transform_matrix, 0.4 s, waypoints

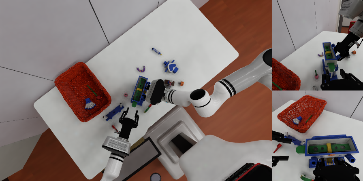R 398 6 116, 44 29 -85, 55 -84 -1, 33. L 360 124 163, 49 -72 -50, -83 -55 -2, 39. Camera 381 80 825, 8 -6 -100, -61 -79 0
right matrix: 0.716 0.546 0.436 0.398 0.462 -0.838 0.291 0.006 0.524 -0.007 -0.852 0.116; gripper: 0.033
left matrix: 0.260 -0.832 0.490 0.360 -0.426 -0.554 -0.715 0.124 0.867 -0.023 -0.498 0.163; gripper: 0.039

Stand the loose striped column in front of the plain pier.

right matrix: 0.720 0.545 0.429 0.377 0.462 -0.838 0.289 -0.007 0.517 -0.010 -0.856 0.151; gripper: 0.034
left matrix: 0.260 -0.833 0.489 0.360 -0.426 -0.553 -0.716 0.124 0.866 -0.022 -0.499 0.163; gripper: 0.040
